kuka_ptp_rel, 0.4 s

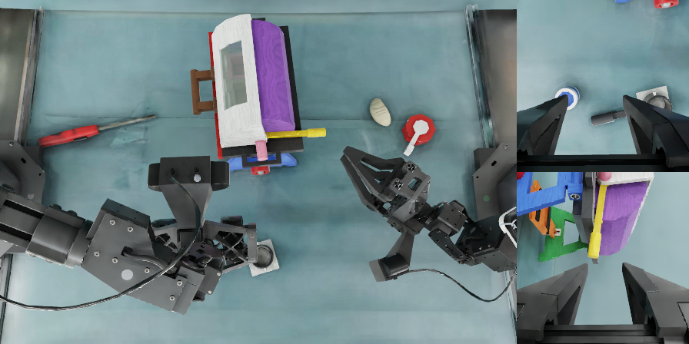R joints 28 13 65 65 -84 -104, 36 -136 140, 60 80 -1, 0 2 100, 29. L joints -21 14 4 20 81 -119, -68 82 140, 39 3 -92, 5 -100 -1, 48. Camera -155 2 783, 26 0 -97, 1 -100 0

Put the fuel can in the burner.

R: GRIP(30.1)
L: PTP_REL {A1 2.24, A2 -4.62, A3 9.35, A4 -8.19, A5 -9.62, A6 3.94}
L: GRIP(50.0)
